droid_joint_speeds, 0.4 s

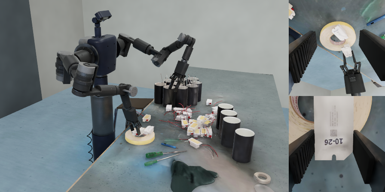R joints -10 47 -10 -110 77 58 -1, 368 -239 81, 11 31 -95, 94 -34 0, 42. L joints -160 -103 133 -55 -67 108 -108, 523 42 293, -27 -33 -91, 77 -64 0, 54. Camera 958 -1669 885, -33 88 -34, 94 35 0

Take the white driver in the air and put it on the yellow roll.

[-0.04, 0.06, -0.09, 0.07, -0.07, -0.11, 0.02, 0.52, 0.00, 0.00, 0.00, 0.00, 0.00, 0.00, 0.00, 0.25]
